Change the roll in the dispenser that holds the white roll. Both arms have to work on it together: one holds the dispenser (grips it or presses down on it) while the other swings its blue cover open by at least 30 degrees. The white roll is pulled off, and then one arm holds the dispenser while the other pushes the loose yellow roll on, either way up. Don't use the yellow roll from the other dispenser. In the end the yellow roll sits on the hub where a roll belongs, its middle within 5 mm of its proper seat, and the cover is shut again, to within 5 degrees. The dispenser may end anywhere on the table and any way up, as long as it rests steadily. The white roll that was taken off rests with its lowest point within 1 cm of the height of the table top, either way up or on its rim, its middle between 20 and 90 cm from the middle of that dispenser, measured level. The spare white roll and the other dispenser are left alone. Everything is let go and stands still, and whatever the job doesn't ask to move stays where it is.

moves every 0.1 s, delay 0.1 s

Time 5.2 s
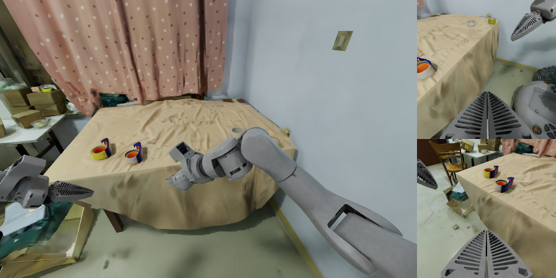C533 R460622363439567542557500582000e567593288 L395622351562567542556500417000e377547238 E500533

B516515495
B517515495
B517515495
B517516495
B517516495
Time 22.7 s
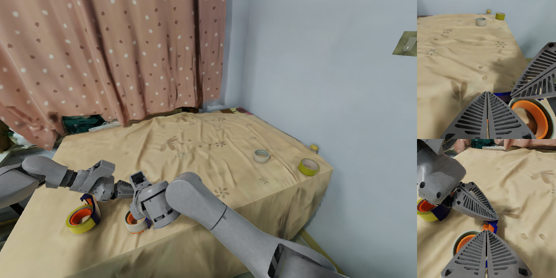C533 R434644353454571553576500566000e537599269 L431646366569566529539500408000e384554264 E500533

R495507509 L499505498
R495507508500500501500 L499504498
R495506508 L498504498
R496506509 L498505498
R495507508 L498505498
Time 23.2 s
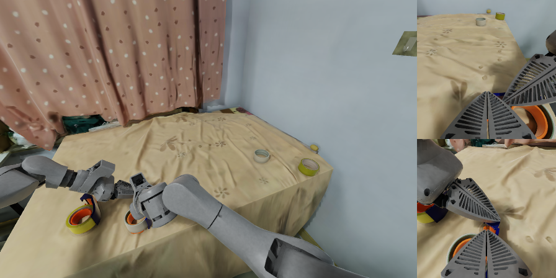C533 R431648356453571553576501565000e537598271 L431646366569566529539500408000e384554263 E500533

R496504506 L498504498
R497503504 L498504498
R504501503 L498505498
R509500502e511503505 L498505498
R512501502e513504505 L498504498
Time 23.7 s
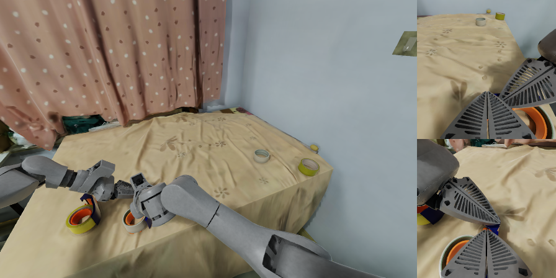C533 R431649358453570553576502565000e538598272 L432646366570566529539500408000e384554264 E500533

R515501504 L498505498
R515501503 L498505499
R516502502 L497505499
R516503500500499499500 L497505498
R517504500 L496505499
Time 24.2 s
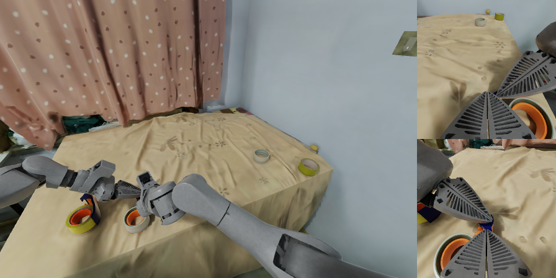C533 R436648359452569554575501566000e544599273 L432645366570565529538500408000e384555264 E500533

R518505500500496499500 L496505499
R516502500501493501500 L497505498
R516501501502491501500 L497504498
R517500502502490501500 L498504498
R515498505502492501500 L498504498
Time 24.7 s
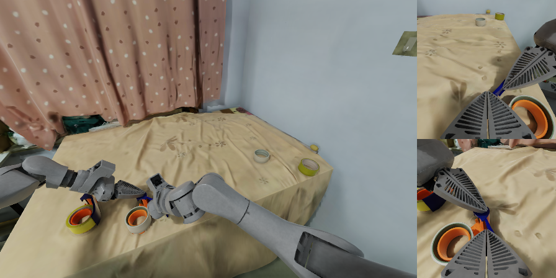C533 R443650357444568547566502575000e556601276 L432646366570566529539500408000e384555264 E500533

R514498508503494501500 L497504499
R509499507502497500500 L497504498
R506499506 L497504498
R501498503 L498504499
R501498502 L498504499
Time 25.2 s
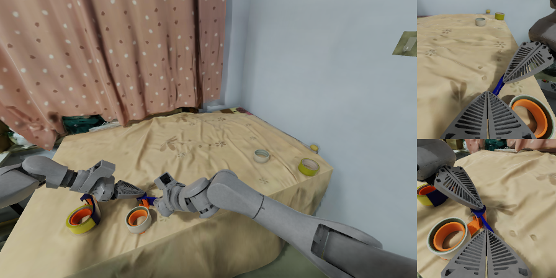C533 R446650359441567545562501578000e563600279 L432646366570566529539500408000e384554264 E500533

R498485498 L497504498
R495472493 L497504498
R493478488500499500526e497498504 L498504499
R494491484500499500526e502499501 L498504499
R497494488501500500518 L497504498
